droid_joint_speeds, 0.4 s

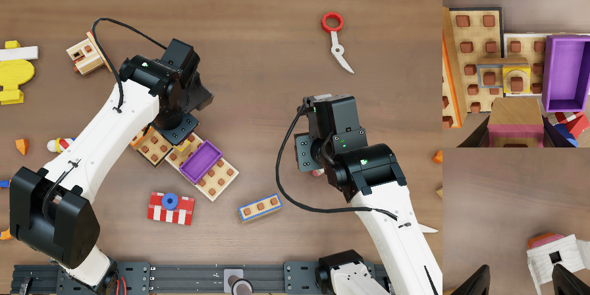R joints 14 66 57 -55 4 4, 263 -194 175, 44 3 -90, 15 -99 4, 49. L joints -26 103 87 -72 3 16, 302 88 137, 1 -6 -100, -68 -73 4, 31. Camera 32 -2 896, 29 -1 -96, 0 -100 1

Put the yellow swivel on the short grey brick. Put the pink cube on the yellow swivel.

[-0.30, -0.16, -0.06, 0.02, -0.11, -0.11, 0.48, -0.01, 0.01, -0.03, 0.03, 0.00, -0.01, 0.84]
